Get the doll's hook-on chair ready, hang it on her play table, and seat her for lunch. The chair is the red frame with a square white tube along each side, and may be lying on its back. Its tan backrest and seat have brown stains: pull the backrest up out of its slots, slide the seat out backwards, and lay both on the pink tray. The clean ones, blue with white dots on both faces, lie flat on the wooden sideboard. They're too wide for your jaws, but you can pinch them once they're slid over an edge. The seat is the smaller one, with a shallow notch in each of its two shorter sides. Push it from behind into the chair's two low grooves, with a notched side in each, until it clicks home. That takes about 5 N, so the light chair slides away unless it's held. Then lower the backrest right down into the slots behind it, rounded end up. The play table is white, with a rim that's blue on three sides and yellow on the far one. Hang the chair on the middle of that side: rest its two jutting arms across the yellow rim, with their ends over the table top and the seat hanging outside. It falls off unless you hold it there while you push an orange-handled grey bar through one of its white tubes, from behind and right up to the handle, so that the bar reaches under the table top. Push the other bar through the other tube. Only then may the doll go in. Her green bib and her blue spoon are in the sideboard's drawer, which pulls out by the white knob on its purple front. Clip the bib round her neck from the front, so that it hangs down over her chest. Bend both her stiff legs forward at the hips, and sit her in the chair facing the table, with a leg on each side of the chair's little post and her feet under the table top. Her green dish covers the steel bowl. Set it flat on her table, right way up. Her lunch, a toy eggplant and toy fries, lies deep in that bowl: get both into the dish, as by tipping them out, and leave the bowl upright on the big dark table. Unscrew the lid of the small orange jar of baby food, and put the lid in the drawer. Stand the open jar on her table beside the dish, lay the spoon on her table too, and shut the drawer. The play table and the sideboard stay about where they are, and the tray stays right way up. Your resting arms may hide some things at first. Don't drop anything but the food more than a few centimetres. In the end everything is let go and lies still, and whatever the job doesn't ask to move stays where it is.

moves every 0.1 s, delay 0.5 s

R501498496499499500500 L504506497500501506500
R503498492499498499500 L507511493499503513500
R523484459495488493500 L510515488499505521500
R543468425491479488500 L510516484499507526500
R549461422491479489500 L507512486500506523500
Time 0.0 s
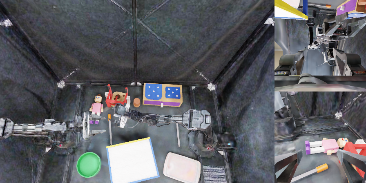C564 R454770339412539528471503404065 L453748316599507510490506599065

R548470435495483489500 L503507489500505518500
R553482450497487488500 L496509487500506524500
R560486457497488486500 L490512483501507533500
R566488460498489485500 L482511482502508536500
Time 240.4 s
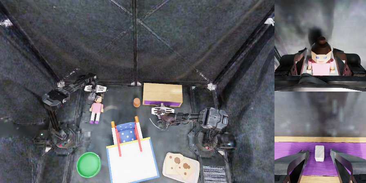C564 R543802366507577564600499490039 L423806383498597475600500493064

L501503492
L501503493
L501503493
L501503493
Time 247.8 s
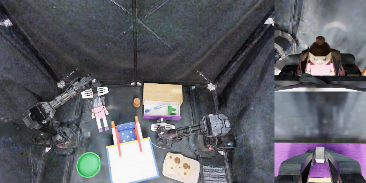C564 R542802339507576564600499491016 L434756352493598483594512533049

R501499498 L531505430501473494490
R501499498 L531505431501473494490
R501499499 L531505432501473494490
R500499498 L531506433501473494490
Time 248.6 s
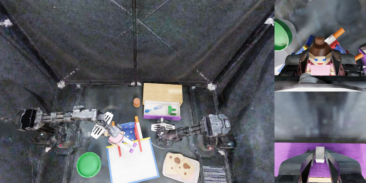C564 R542802339507576564600499491016 L452755307509599490552504585049

L531500446501479493490
L528498455501481494490
L522502468501487495490
L517504479501491495490
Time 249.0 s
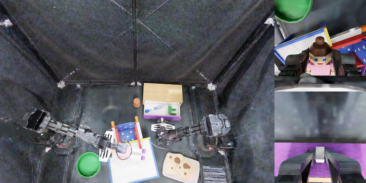C564 R542802339507576564600499491016 L462759279516599497513500599049

L512508488500495496490
L510510494500497496490
L509511497500498496490
L506515500
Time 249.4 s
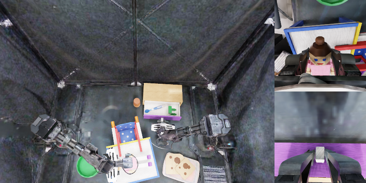C564 R542802338507576564600499491016 L469762260520598504487499599049

L505513500
L504510500
L504505500
L503502500
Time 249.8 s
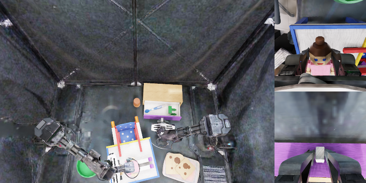C564 R542802338507576564600499491016 L472766255521598506481499598049

L503501501
L503500501
L503500501
L502500500
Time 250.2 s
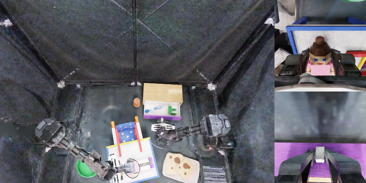C564 R542802338507576564600499491016 L473771255522597506480499598049

L502500501
L503500501
L503500501
L502501500
L503500501
L503500501
L503500501
L503499500
L503499500
L502501501
L503499501
L503499500
L502500500
L502499500
L502499501
L502500500
L502500500
L502500500
L502500501
R499499499500500500519 L502500501500500499516
R499499499500500500519 L502499501500500499516
R499499500500500501514 L502499500500500499513
R497500500 L502499500
R498501500 L502499500
R498501501 L502499500
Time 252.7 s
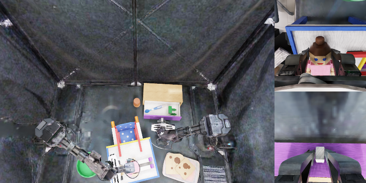C564 R542802338507576565600499490018 L473772255523597506480499598050

R498501501 L502499500
R498501501 L502499500
R498501501
R498491495 L497496499502500491500
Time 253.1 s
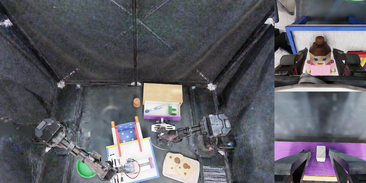C564 R542801338508576565600498491034 L473772255523597506480499598064

R498480488 L493493498504500482500
R507470482496507504520 L487487495505501474500
R515466479494514508520 L484484494506502471500
R521465489492524512520 L484484497507502469500
R523466498491532514511 L485485498508502469500
R517468513491535513506 L487486499507503472500
R511471523492535511500 L489487499507503476500
R505472533493537510500 L492489501506502481500
